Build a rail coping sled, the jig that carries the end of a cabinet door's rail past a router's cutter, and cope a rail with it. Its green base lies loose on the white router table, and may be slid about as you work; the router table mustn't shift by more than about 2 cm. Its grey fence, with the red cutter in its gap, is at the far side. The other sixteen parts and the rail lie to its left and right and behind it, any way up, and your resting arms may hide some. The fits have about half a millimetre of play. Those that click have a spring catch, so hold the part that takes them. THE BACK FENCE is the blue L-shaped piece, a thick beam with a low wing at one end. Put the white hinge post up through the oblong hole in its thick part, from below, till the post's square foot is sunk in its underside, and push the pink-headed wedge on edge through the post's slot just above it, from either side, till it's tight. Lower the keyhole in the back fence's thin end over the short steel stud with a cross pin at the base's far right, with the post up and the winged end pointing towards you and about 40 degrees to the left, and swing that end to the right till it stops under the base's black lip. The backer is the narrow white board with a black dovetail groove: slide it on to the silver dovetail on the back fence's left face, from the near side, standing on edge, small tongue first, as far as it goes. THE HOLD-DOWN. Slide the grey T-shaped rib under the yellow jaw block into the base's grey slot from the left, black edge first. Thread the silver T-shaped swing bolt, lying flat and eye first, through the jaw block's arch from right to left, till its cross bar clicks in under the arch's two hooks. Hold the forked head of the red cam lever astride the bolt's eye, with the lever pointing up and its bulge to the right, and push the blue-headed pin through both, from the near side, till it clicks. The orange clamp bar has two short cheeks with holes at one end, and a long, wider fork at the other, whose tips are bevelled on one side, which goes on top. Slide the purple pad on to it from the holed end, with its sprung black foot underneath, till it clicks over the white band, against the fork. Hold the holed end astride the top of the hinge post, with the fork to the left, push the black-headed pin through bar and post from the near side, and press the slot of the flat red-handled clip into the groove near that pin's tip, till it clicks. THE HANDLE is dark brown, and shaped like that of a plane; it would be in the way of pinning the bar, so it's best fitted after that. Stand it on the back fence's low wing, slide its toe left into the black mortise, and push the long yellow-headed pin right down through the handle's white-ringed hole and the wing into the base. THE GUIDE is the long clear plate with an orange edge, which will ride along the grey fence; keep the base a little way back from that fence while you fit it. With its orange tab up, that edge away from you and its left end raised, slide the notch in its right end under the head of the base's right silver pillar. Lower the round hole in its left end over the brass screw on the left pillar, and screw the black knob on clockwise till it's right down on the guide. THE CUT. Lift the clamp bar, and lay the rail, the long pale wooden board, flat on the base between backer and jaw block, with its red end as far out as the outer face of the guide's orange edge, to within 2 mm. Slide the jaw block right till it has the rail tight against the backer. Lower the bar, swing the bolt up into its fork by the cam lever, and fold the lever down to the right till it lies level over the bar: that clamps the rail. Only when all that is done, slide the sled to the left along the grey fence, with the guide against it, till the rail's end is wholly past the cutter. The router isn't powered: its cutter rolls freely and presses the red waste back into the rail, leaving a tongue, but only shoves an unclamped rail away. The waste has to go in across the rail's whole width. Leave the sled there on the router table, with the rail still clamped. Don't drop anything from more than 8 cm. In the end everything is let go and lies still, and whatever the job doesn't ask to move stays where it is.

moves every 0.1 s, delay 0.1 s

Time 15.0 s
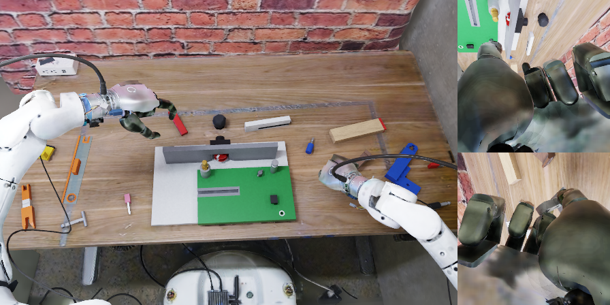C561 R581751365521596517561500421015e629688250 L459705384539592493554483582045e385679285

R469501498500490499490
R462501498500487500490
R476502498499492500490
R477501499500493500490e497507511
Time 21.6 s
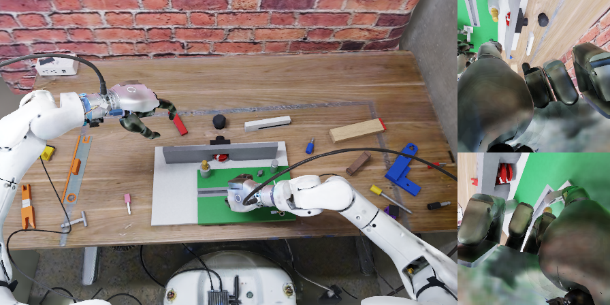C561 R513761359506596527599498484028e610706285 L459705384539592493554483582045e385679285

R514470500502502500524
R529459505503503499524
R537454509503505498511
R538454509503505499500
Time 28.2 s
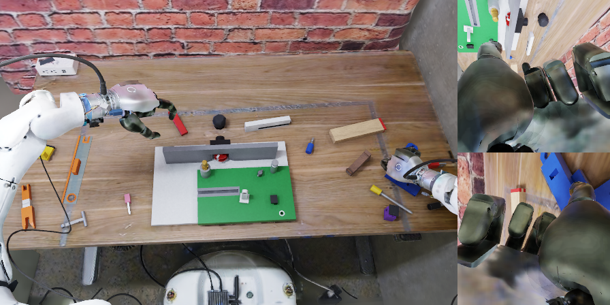C561 R640767386533587538576500435051e626694260 L459705384539592493554483582045e385679285

R502507503
R502507502
R502507502
R502507503
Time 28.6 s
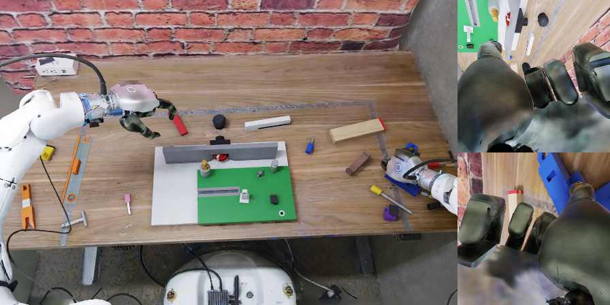C561 R641770387533587538576500435051e625695261 L459705384539592493554483582045e385679285

R502507503
R502506503
R502507503
R502507503
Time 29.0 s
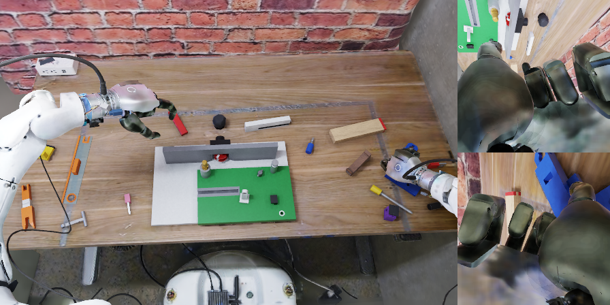C561 R642773389533587538576500435051e625695263 L459705384539592493554483582045e385679285

R501505501
R501504502
R501505503
R501505502
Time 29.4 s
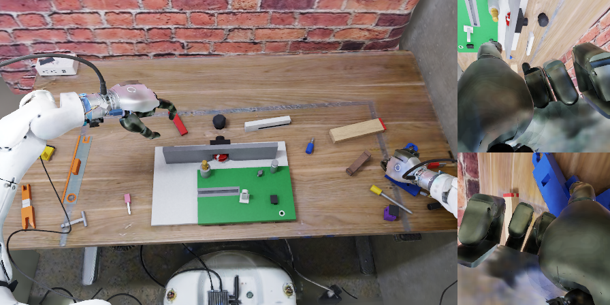C561 R643774389533587538576500435051e624696265 L459705384539592493554483582045e385679285

R501504501
R501503501
R500503501
R500503501
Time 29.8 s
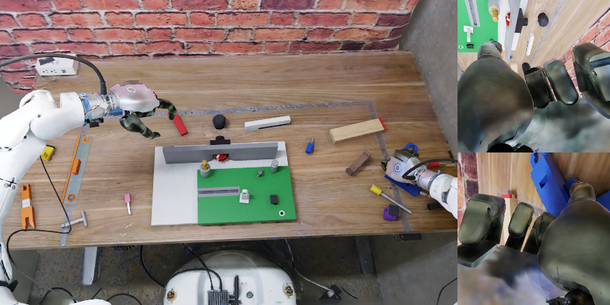C561 R643776390533587538576500434051e624697266 L459705384539592493554483582045e385679285

R500503500
R500500500
hold
hold
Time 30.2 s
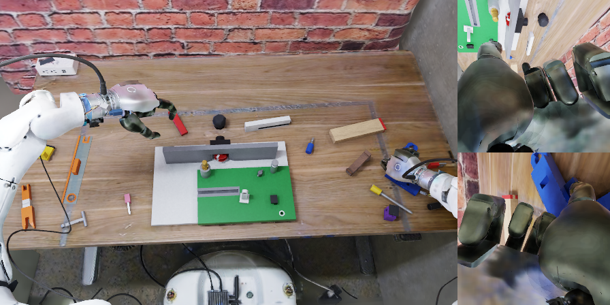C561 R643776391533586538576500435051e623697267 L459705384539592493554483582045e385679285

hold
R500500500500500500493
R500500500500500500493
hold
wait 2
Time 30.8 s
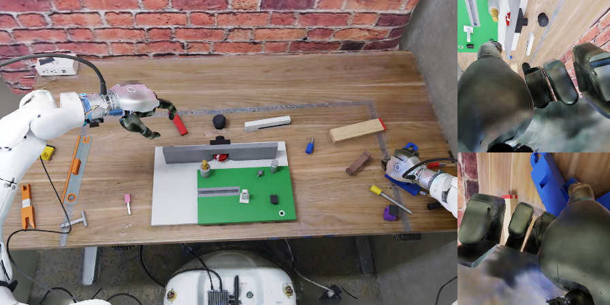C561 R643776390533587538576500435047e623697267 L459705384539592493554483582045e385679285

hold
R500501500500500500460
R500501500500500500460
R500501500500500500471
R500501500500500500471
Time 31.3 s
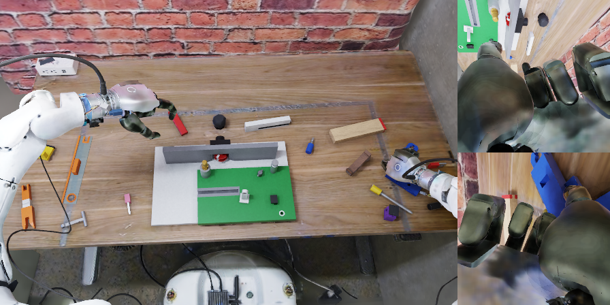C561 R643776390533587538576500435033e624697267 L459705384539592493554483582045e385679285

R500500500500500500471
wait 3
R500493500
R500485500
R501479501
R502478502
R501479501
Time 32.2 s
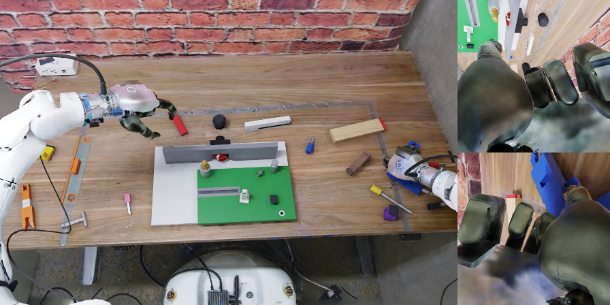C561 R643771390532587538576500434033e625695265 L459705384539592493554483582045e385679285

R501479501
R485471497501498499490
R468464492501496499490
R457462489501494500490
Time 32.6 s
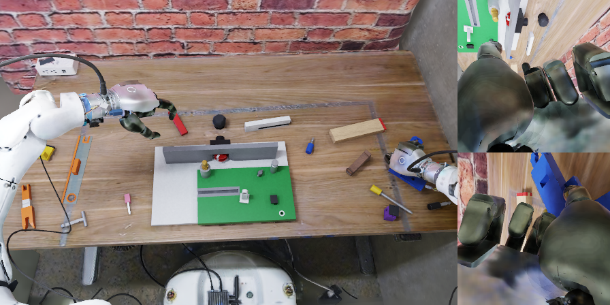C561 R639762389532587538576500435033e627692262 L459705384539592493554483582045e385679285

R458463489501494500490e507485480
R462470491501494499490e505488485
R467478491500495498490
R468482491500496499490
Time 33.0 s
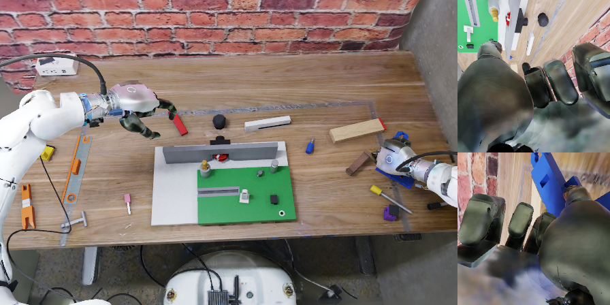C561 R623750384529586541581501441033e629688255 L459705384539592493554483582045e385679285

R480488495
R479489495501497500490
R473489493500497500490
R465485492500495500490
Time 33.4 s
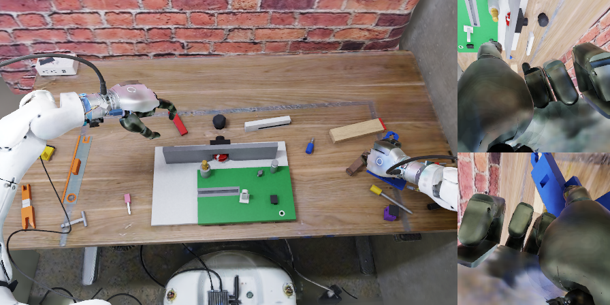C561 R613745381528586542583500445033e629688252 L459705384539592493554483582045e385679285

R479490495500497500490
R479491495501497500490
R473491493500497500490
R464489491500495500490
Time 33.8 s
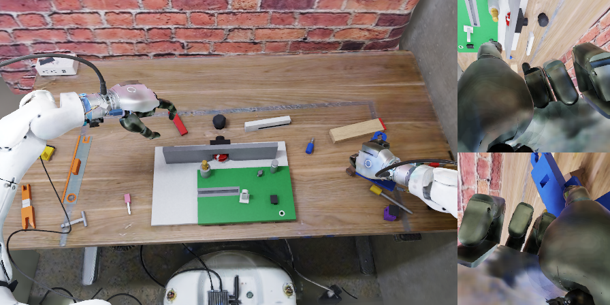C561 R603741378526587543586500448033e629689251 L459705384539592493554483582045e385679285

R479492495501497500490
R478493495501497500490
R472493492500496500490e501497499
R462492490500495500490e502496500
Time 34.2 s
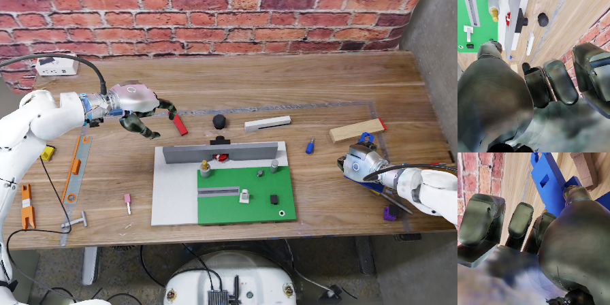C561 R593739375523587544588501453033e628689250 L459705384539592493554483582045e385679285

R478496494500497499490
R477497494500497499490
R471496493500496500490
R461494491501494500490
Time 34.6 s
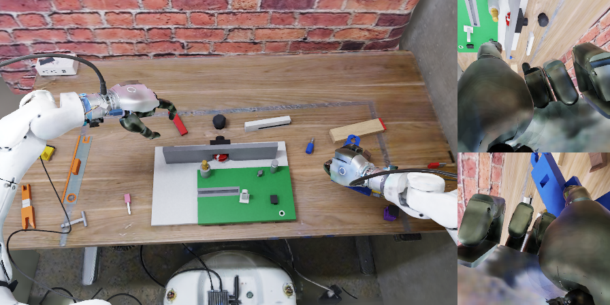C561 R582737372521587545590500456033e629688251 L459705384539592493554483582045e385679285

R477496495501497500490
R476497494500497500490
R471498493500496499490
R461497491501495500490
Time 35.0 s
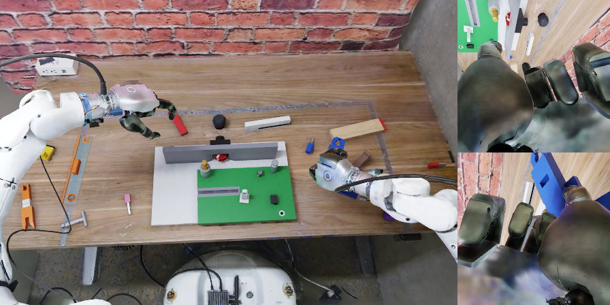C561 R572736369519587546592500461033e629689252 L459705384539592493554483582045e385679285

R476498494501497500490
R476500493500496500490
R471501493500496500490
R462501490500495500490
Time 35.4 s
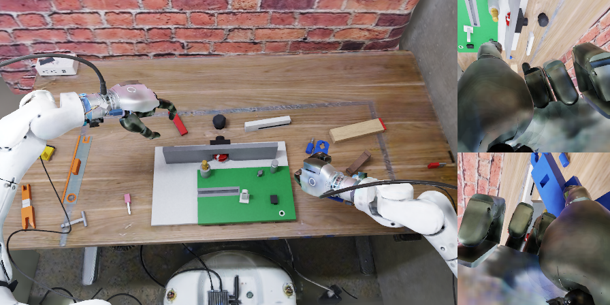C561 R561736366517586547594501465033e629689254 L459705384539592493554483582045e385679285

R476500494500497500490
R476502494500496500490
R470503493501496500490
R462505489500495500490
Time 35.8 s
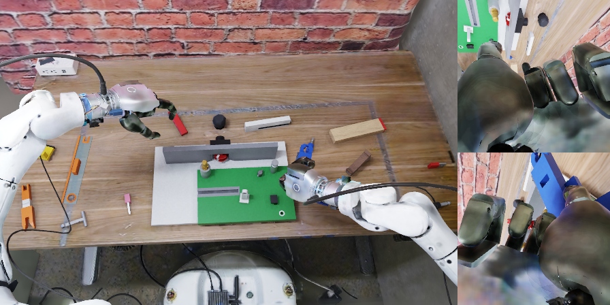C561 R550737363515586548595501470033e628688258 L459705384539592493554483582045e385679285

R476503492500497500490
R477504494500497500490
R471507493500496500490
R462508490500495500490
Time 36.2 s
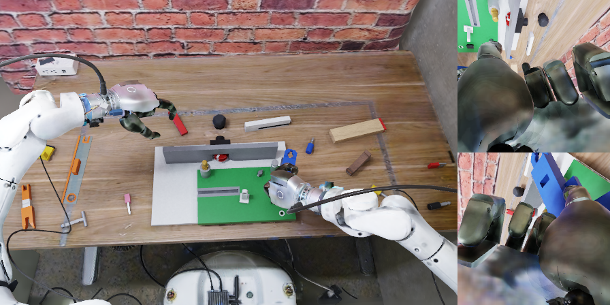C561 R539739359513586549597501474033e627690262 L459705384539592493554483582045e385679285

R476505493500497500490
R476507493500496501490
R473512494501496500490
R468515490500496500490
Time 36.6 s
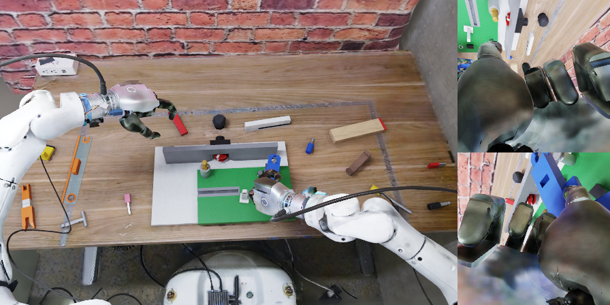C561 R529742357510586550598500479033e624695267 L459705384539592493554483582045e385679285

R477510491499497500490
R482509493499497501490
R484509497
R485510495500498500490
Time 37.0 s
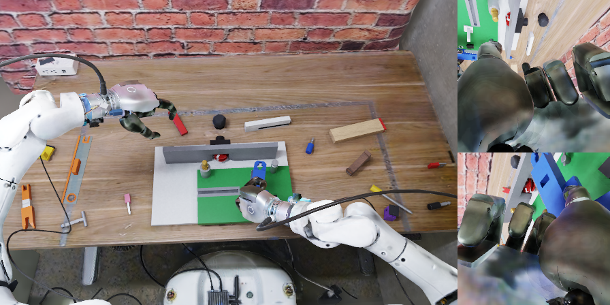C561 R520747354508586550598501483033e620701269 L459705384539592493554483582045e385679285

R487507496
R490506497
R492504498500499500490
R494504498
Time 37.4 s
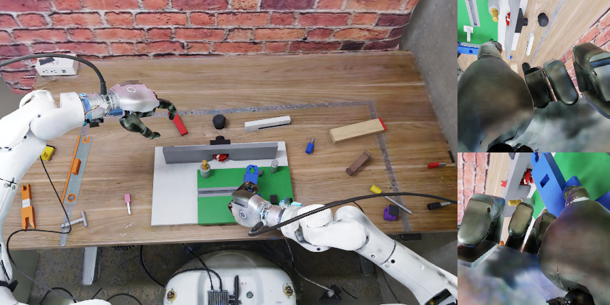C561 R516750352507586550599501484033e617705270 L459705384539592493554483582045e385679285

R494504498
R494504498500499500490
R494504498
R496502499
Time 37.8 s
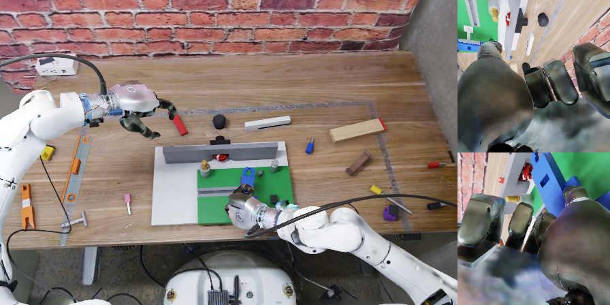C561 R514751351507586550599500485033e615707270 L459705384539592493554483582045e385679285

R498500499
hold
hold
R500501501
R500503501
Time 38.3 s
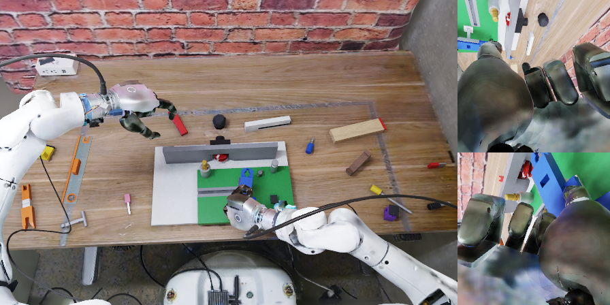C561 R513752351507586550599501486033e615707270 L459705384539592493554483582045e385679285

R500504501
R499504500
R499504499
R499504499
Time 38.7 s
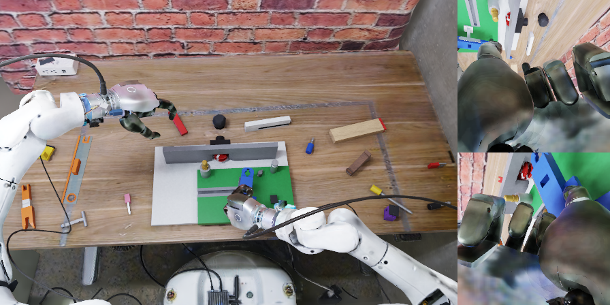C561 R513753352507586551599500485033e615708270 L459705384539592493554483582045e385679285

R499504499
R500504499
R499504499
R500505499
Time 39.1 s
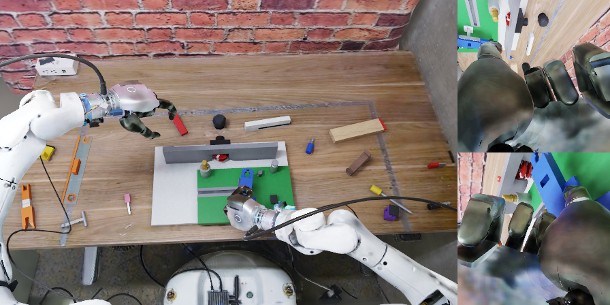C561 R513754352507586551599500486033e614708269 L459705384539592493554483582045e385679285

R500503499
R499502498
R499501499
hold
